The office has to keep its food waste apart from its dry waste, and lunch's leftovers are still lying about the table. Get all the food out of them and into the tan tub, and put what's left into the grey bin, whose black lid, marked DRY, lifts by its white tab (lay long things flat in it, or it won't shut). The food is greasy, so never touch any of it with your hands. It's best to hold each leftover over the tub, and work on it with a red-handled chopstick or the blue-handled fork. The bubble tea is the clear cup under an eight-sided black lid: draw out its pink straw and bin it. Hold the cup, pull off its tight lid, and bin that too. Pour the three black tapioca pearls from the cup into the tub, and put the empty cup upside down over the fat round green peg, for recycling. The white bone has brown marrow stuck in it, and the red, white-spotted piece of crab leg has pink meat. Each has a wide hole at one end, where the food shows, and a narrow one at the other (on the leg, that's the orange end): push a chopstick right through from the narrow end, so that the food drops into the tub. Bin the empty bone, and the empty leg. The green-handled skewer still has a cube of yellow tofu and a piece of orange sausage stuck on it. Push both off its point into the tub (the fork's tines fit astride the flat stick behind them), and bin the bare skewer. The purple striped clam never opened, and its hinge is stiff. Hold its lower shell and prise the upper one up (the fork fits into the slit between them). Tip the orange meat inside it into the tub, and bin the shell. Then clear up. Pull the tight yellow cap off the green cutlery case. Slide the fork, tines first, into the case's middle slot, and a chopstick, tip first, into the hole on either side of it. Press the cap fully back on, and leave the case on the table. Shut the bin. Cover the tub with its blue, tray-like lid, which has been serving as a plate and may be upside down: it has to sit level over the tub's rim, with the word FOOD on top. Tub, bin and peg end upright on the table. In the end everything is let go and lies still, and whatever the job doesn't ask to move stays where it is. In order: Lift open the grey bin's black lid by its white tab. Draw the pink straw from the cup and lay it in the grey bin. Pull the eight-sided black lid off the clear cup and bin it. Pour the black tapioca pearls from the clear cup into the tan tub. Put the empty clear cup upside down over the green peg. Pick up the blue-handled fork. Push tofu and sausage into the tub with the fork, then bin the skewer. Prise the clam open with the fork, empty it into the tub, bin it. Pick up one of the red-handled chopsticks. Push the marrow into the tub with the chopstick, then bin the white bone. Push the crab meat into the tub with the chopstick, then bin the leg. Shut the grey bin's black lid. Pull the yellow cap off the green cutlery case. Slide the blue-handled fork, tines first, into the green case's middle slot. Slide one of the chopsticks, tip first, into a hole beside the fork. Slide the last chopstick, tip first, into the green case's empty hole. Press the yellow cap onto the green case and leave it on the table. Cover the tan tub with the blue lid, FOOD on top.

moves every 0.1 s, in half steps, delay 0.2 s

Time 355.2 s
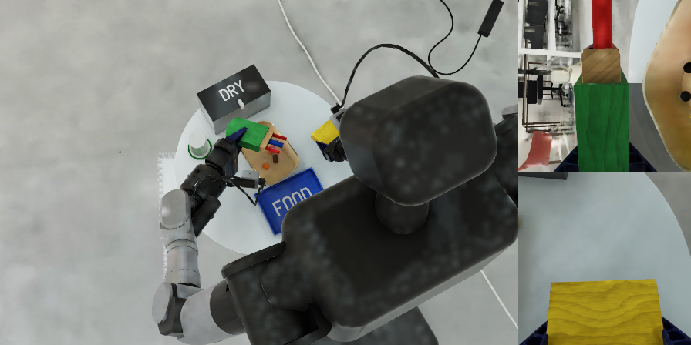C574 R544830369447571547572508569070e636744342 L493814367555530578499594466024e467756256

R453442451482468508490
R455444450481470507490e494458549
R458446451481470507490e487458547
R455446454484472508490
R464460470489478504490
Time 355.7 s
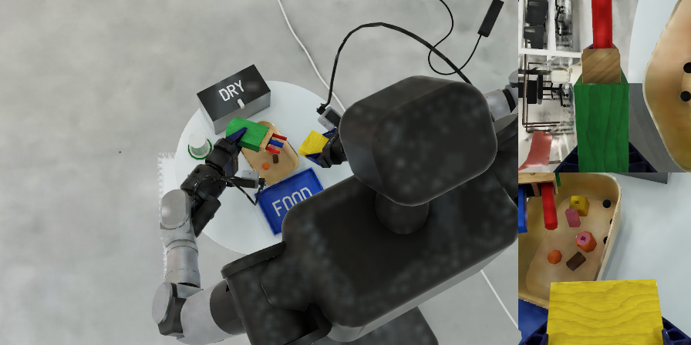C574 R532816356434573517550526583070e635734355 L493814367555530578499594466024e467756256

R467472480491484503490
R479488495496492501490
R486498503
R488504502
R491502503
